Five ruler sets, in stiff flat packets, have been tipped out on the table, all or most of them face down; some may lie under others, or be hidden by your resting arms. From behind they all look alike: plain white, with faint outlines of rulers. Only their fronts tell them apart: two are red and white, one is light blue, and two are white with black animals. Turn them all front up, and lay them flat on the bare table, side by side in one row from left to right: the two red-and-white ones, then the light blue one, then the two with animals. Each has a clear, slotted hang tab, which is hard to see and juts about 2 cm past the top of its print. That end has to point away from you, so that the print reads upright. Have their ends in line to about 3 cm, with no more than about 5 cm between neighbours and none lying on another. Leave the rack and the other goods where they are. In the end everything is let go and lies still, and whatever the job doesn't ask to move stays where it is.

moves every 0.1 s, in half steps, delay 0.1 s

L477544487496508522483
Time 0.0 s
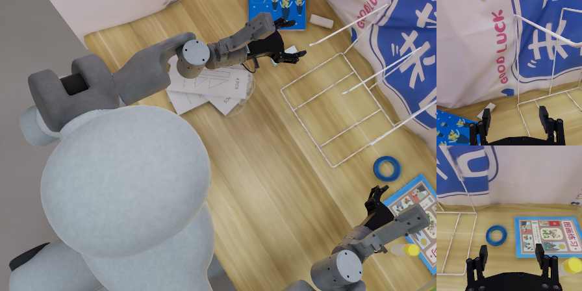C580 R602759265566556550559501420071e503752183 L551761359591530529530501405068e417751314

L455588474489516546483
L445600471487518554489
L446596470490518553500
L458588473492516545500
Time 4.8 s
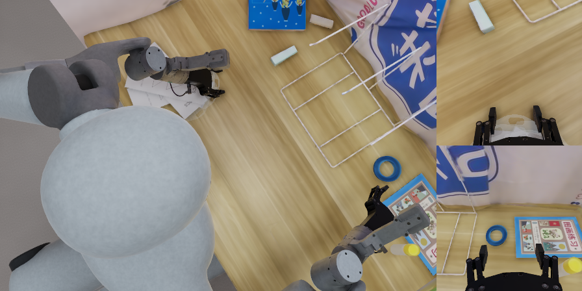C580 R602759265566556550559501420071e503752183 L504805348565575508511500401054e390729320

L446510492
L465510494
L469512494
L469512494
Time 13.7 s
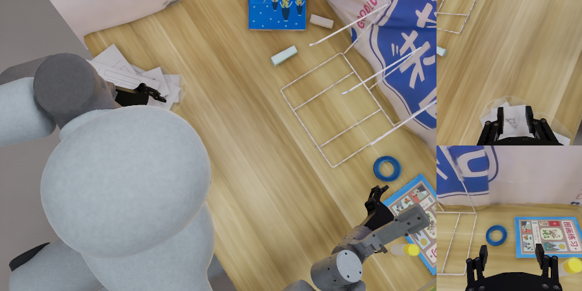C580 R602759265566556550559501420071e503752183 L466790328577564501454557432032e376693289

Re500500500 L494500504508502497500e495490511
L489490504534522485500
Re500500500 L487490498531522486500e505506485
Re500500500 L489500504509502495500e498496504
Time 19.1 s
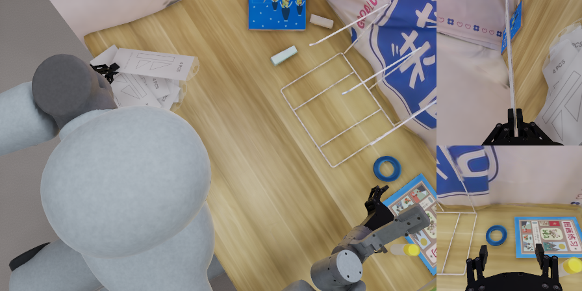C580 R602759265566556550559501420071e503752183 L447785352575522563522581446004e378699286

L610484484423480443497
L612484483421482442497
L605488480420486446497
L599490474418488449497
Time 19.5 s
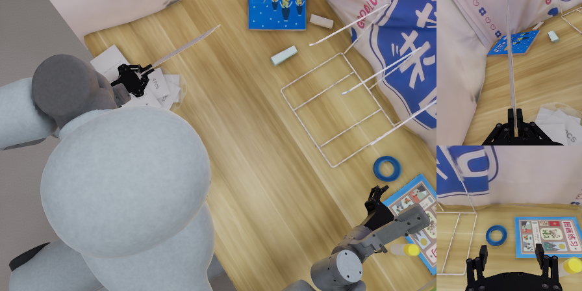C580 R602759265566556550559501420071e503752183 L468783350575527560556522420004e377700294

L583496462414496457497e492500590
L572500452412506457497
L557506450410512461497
L552506447407514462497
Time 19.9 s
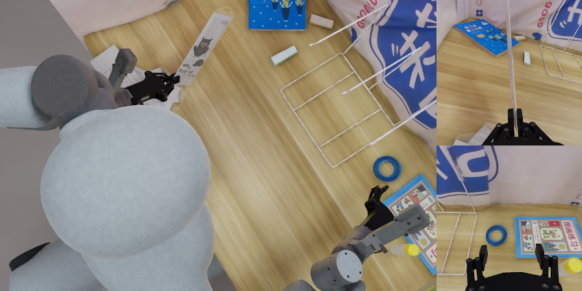C580 R602759265566556550559501420071e503752183 L483783342585536540553453429004e376701312

L552506443404516460497
L552506443400514459497e523530562
L551506449402514459497
L547506454409514463497
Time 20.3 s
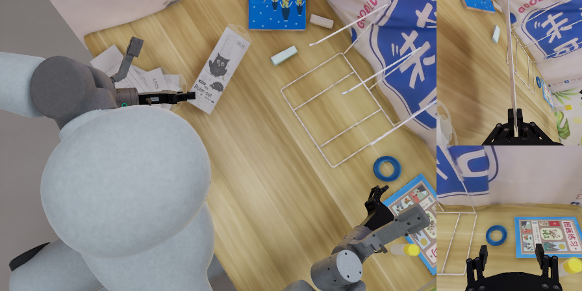C580 R602759265566556550559501420071e503752183 L493784330597525507526406480004e379705326

L526506477450508480497
L510504498491502496497e505518494
Le498504490
hold
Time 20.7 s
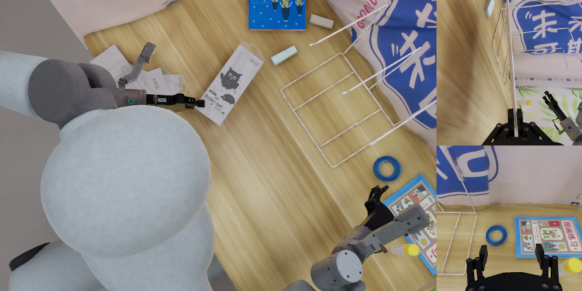C580 R602759265566556550559501420071e503752183 L497785327599517499517401499004e382712328

L496504498
L496504498
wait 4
R466518524518494527462 L530498492496494498497
R432534549535490552462 L561496485495490497497
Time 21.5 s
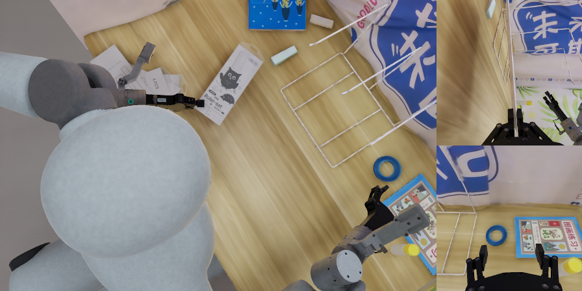C580 R599760267560558554561510421060e502753185 L498786326598518500518402501004e383714326

R425538555542490560474 L578488482495490496497
R423536558544490561492e491504509 L577488484496490494497
R425540550539492561500 L577488484495488493497
R425546546538490560500 L577490484494488495497
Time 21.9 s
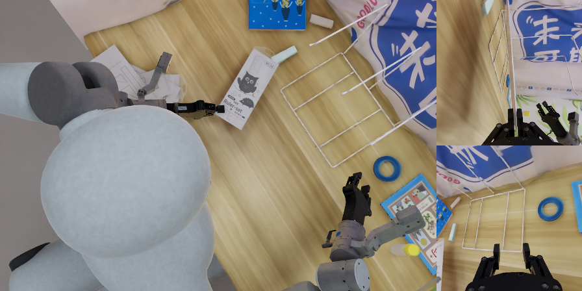C580 R582767279528557577551559438034e499755190 L513785323598516507516401506004e387724319

R423546549539488561500e493500497 L577488484494490495497
R422546551539488561500e495500496 L577488484496490494497e540556450
R422548551537488562500 L576490485496488494497e544556446
R421546553537488562500 L576492485494486495497
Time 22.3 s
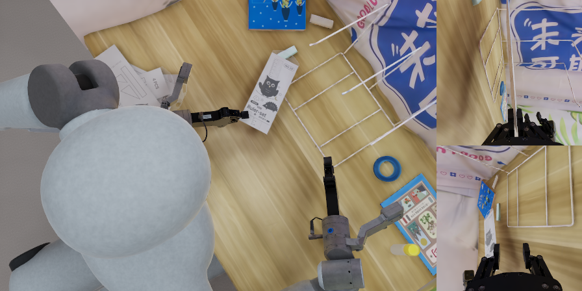C580 R565775290498537593521591464034e498755190 L527784319598514514513401510004e394735311

R431538556533490551500e509500504 L577492484495488496497
R441534554528492544500e519500502 L575490483495490496497
R460526550516494527500 L546492491495494496497
R477520553507498512500 L516494499
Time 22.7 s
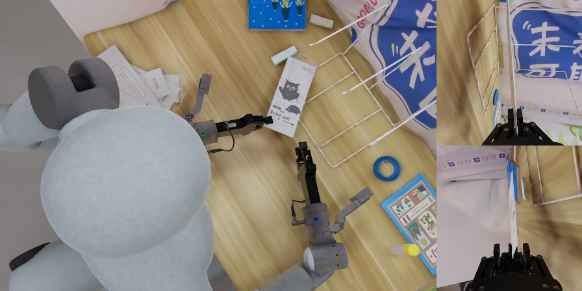C580 R553782301484515598492598484034e499756193 L540783316597513521510402515004e403743304

R486506557505500504500
R488504557e532500507
R494500535e531496491
R497506505
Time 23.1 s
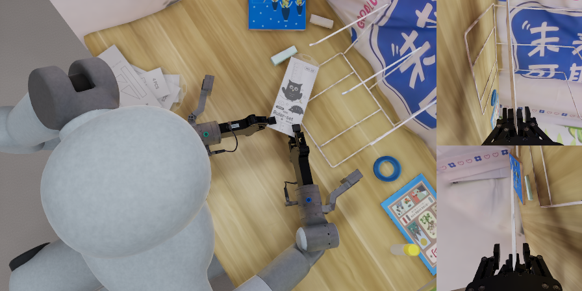C580 R550783312484512598490599486034e502756196 L540783316597513521510402515004e404744303

hold
hold
R500500500500500500466
R500500500500500500466
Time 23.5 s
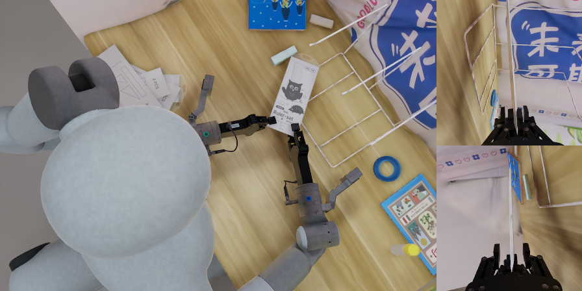C580 R550783311484513598490598486021e503756195 L540783316597512521509402515004e404744303

R500500500500500500479
hold
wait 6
L500500500500500500523
L500500500500500500523
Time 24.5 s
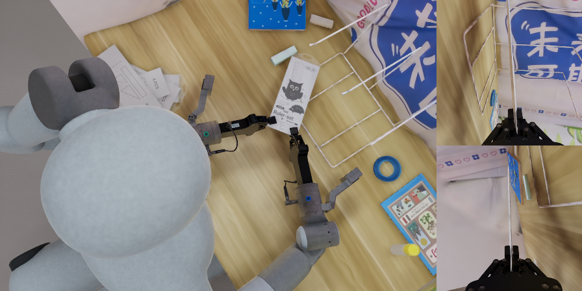C580 R550783311484513598490598486004e503756195 L541783316597512521509402515008e404744303

L500500500500500500518
hold
hold
hold
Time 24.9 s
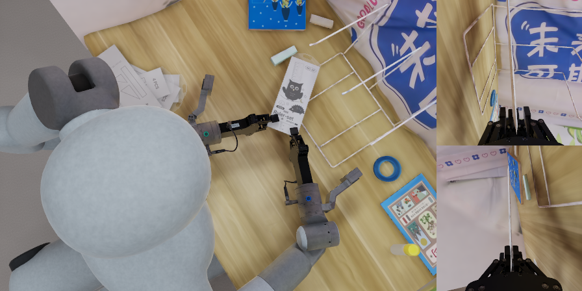C580 R550783311484513598490598486004e503756194 L541783316597512521509402515026e401742303

hold
L458494491
L415488483501500503500
R499500446498512499497e483484434 L399496498500498509500
R496500394495524497497e448468386 L405496521498498508500
R481518360488524497497 L419496563497494512500
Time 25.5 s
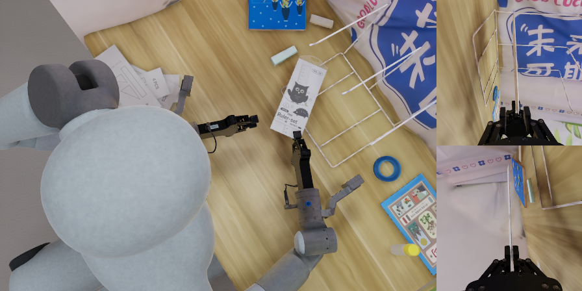C580 R552782302493513599491599486004e498752185 L523780317596515522511402515026e392732305

R480516362492526498497 L428500590497492516500e455438511
R482516363492528498497 L434498606498490517500e462444510
R479516363489528499497 L432502614498488517500
R479516363489526499497 L462500566500494509500
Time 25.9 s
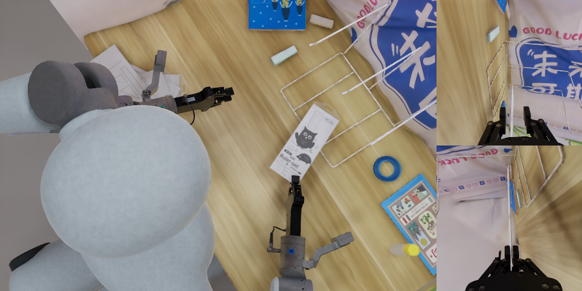C580 R550782275514517598491598484004e482741166 L509781338592527529521404520026e384722308

R479518363491526500497 L488500516
R481520364491528500497
R481522364491528500497
R481522364491528500497
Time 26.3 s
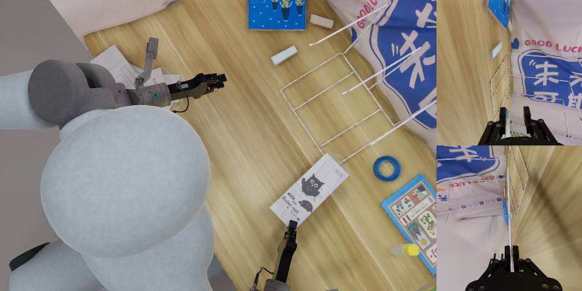C580 R549784248534520592490598483004e468726157 L508780341592527530522404519026e382719310

R483524365491528500497
R485528384491524500497
R487534403493520501497e463474511
R491538440496514500497e480500515
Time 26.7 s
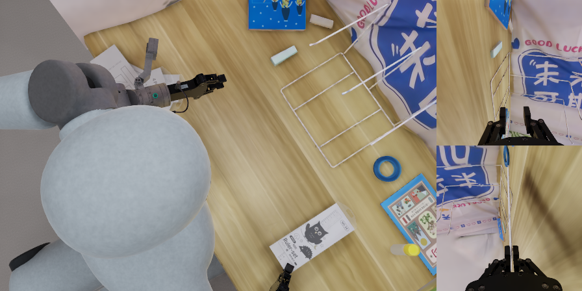C580 R547788225549523584488597480004e460717155 L508781340592527529522404519026e382719310

R493542468497508501497
R498524490
R501508498
R500502500
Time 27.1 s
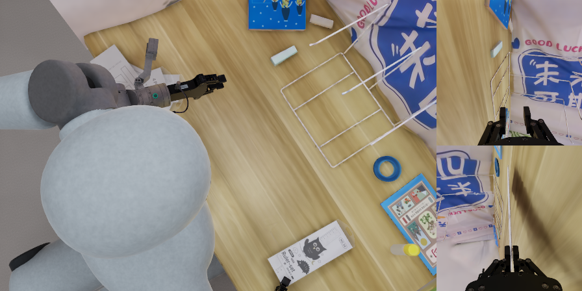C580 R546793221552524582487597480004e458718157 L508781340592527529522404519026e382718310

hold
hold
R497504501500500500523 L485504513534516516507
R496504500498500499523 L471508524568530533507
R496504498498500499518 L464508534580532536505
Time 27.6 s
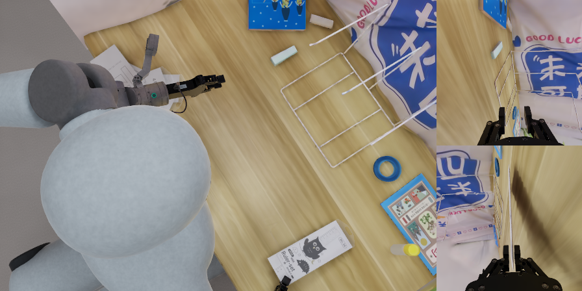C580 R546793221552524582488597479023e458718157 L504782343591533526538409483032e381714316

R496504498 L464508529580532536500e491458542
R496508498493502505500 L464508529580532536500e492458536
R496514498486502511500 L463506531578532536500
R495516496478500514500 L461508530578534536500
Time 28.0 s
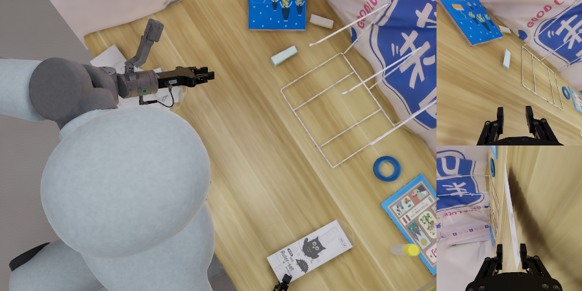C580 R545795221551531580484595474025e457716157 L497783348588540527547442433033e379706324

R494520495472500517500 L461508530578534536500
R493520492471500519500 L450508525579532534500
R493518492473500518500 L441508521580534532500e489466490
R488512483481500513500 L425512517581534530500e485466471
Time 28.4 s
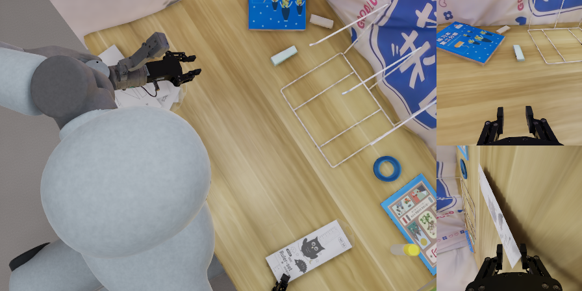C580 R544800219546554571471584455025e455712157 L488785353585544530531505405033e378698327

R484504477488500507500 L414512518580534527500
R479494470494500504500 L410514512577534528500
R475480468 L408514511580534527500e487482440
R468464487509500495500e464472518 L405514512580532527500e487492430
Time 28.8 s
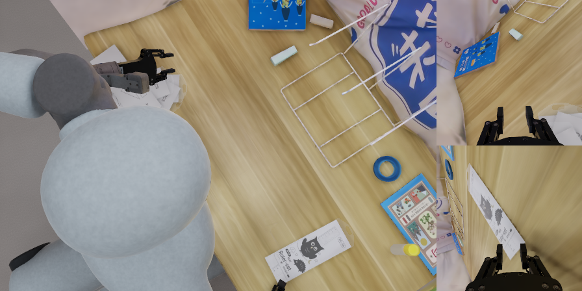C580 R541799214544558569469582451025e452708157 L471786354585541533499564423033e376692320

R463450511519500489500e457478530 L403512518578530527500
R459446549537502478500 L396512517566520525500
R449446578550502471500 L388514515554510522500e496502434
R465476550529502485500 L377516512537494516500e501510420
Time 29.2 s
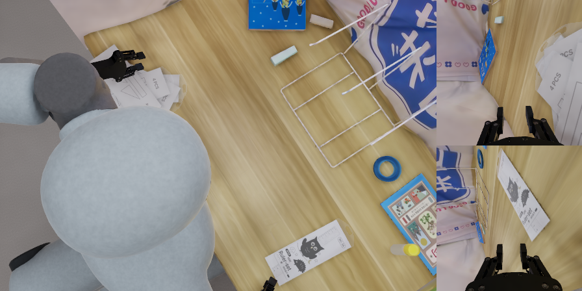C580 R533787223551531580484595473025e446706161 L450789356584538538474590466033e374691308

R489498513508502497500 L370514517526480510500
Re492506512 L370516513521478508500
Re491506514 L368516512519476507500
L421512507511486505500e507520461
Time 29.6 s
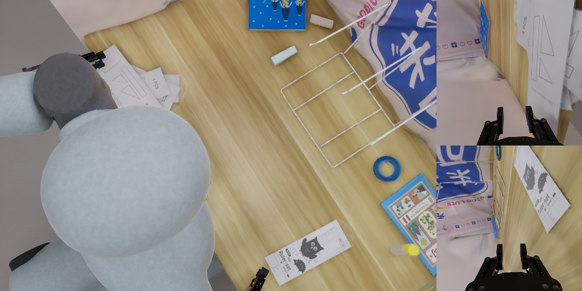C580 R531786225552527581485596477025e445707163 L421791359575535557473594478033e375693297

L478506500e505512476
L501500507
hold
hold
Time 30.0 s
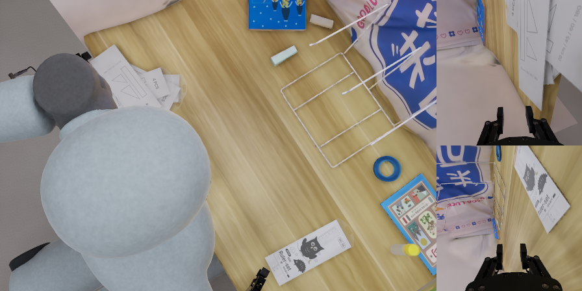C580 R531786225552527581485596477025e444707164 L420792359574534558473594479033e376696294

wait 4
L491522496
L485546490501498498500
L489552490
L495548493502498496500
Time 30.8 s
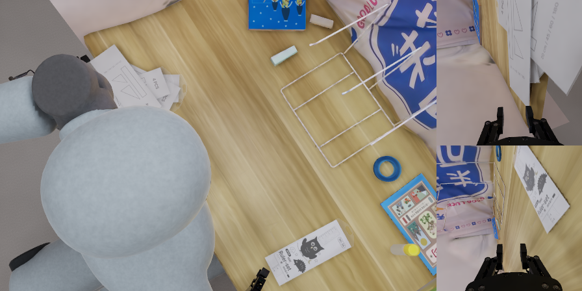C580 R531786225552527581485596477025e444708164 L417800358574533559474594479033e377703294

L507532503e516546490
L520520514e514536489
L525508526504498497500
L532504526
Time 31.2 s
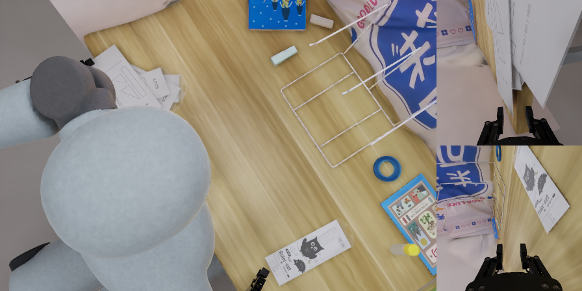C580 R531786225552527581485596477025e444708164 L421804360574532559475595480033e379709293

L521500517
L507496508
hold
hold
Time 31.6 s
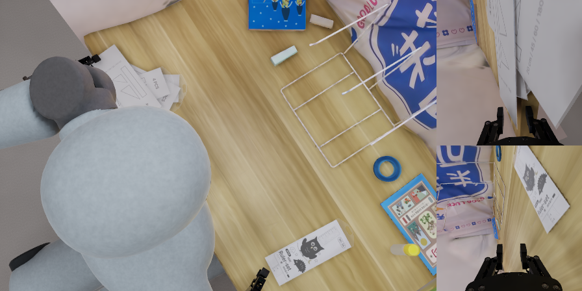C580 R531786225552527581485596477026e444708164 L423804362574532559475595480033e379710293

L503472504506500492467
L505446504511502486467
L520440501504500482480
L534440499496498480500
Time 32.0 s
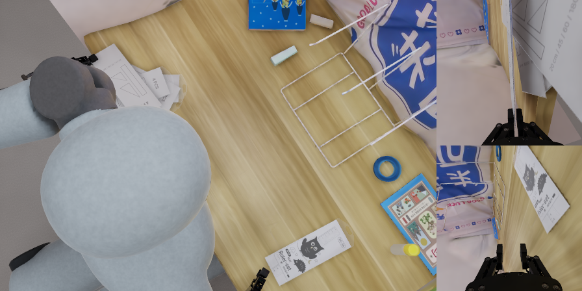C580 R531786225552527581485596477026e444708164 L425796363577522560484597484004e379708292

L562442492482494473500e502478463
L581448488467492466500e505482458
L596460480453488455497
L602474473441488447497
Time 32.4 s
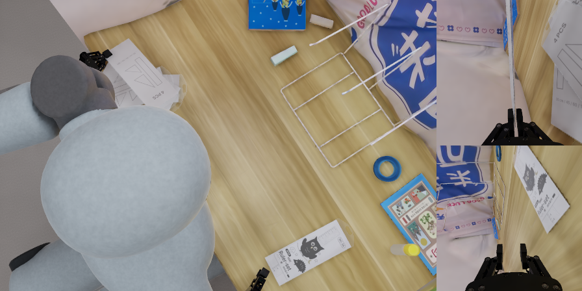C580 R531786225552527581485596477026e444708164 L441786361577517561510592462004e379705287

L606486460431488440497
L605492457428488438497
L608496456426490438497
L608496456426490438497
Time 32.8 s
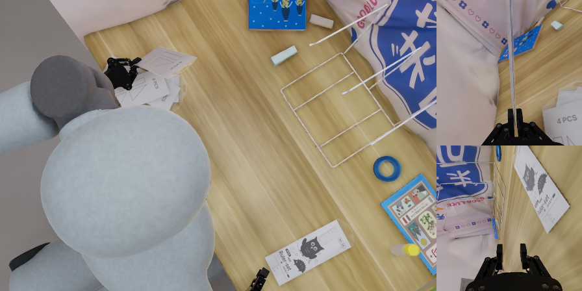C580 R531786225552527581485596477026e444708164 L461785354578515561549547426004e379707291

L599496450422494445497
L593498445419500452497
L580498434415510464497
L570496427411518468497
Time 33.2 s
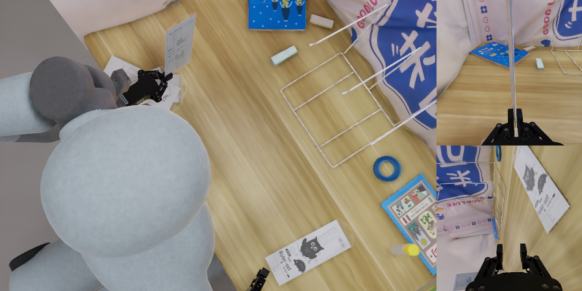C580 R531786225552527581485596477026e444708164 L479785345582522553557478421004e378708308

L561496423409524472497
L560494422408526474497
L561494419404528474497e533494602
L561492419400528472497e531512566
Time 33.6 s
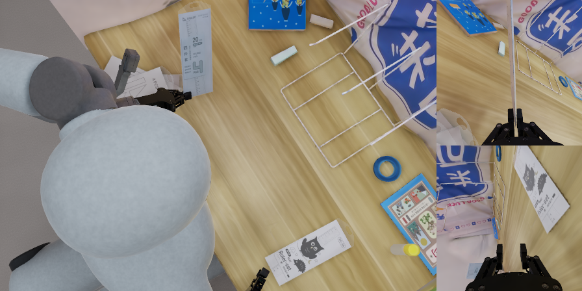C580 R531786225552527581485596477026e444708164 L490786330593531520537423447004e381707330

L561490423401526470497
L558492435409522472497
L534498467451512486497
L512498497491502496497
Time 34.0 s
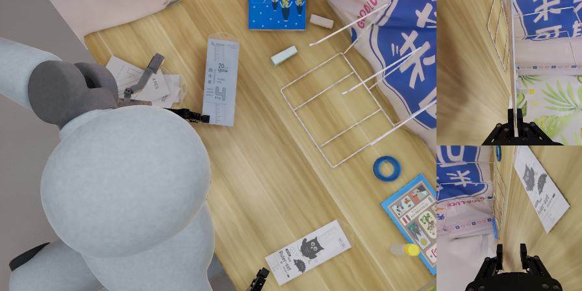C580 R531786225552527581485596477026e444708164 L501784317598517490517401498004e387712338

hold
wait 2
L513510451504532506497
L528520405507562512497
L538518394510572511497
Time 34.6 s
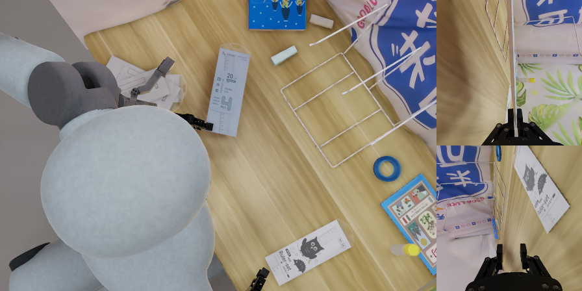C580 R531786225552527581485596477026e444708164 L503787306592522469521403492004e391716341

L538516394510572511497
L541516397510572511497
L541514400511570510497e577588502
L539518419510558507497e578588486
